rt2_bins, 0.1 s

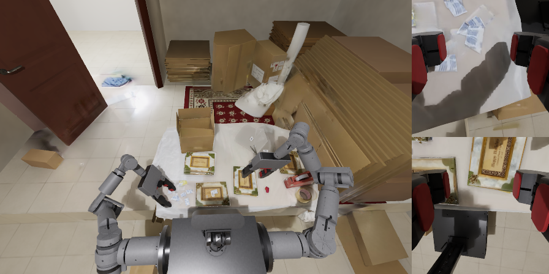R 416 -297 259, 13 16 -98, 2 -99 -15, 106. L 367 270 31, -20 -47 -86, -97 19 12, 106. Camera -81 49 1256, 64 -4 -77, -4 -100 2

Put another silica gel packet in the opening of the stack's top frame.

0 128 128 128 128 128 128 0 128 131 128 128 128 128 0
